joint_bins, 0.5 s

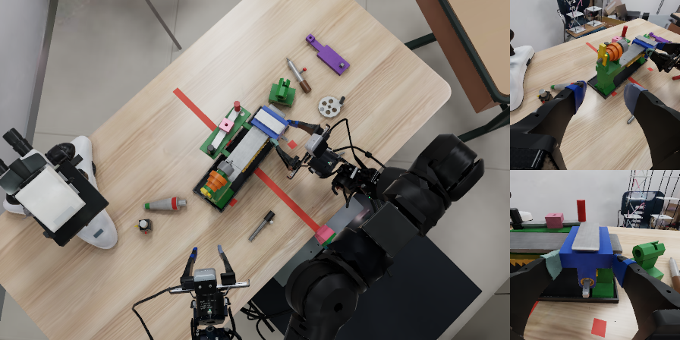R joints 0 6 -24 45 15 -9 58, 317 -89 97, 99 17 0, 17 -99 0, 56. L joints 46 -59 -11 93 -30 -30 -36, 216 238 218, 75 -61 -26, -63 -78 0, 44. Camera 67 239 1402, 17 -16 -97, -69 -72 0

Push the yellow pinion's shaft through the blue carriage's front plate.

131 117 115 122 132 113 130 115 128 128 128 128 128 128 128 112
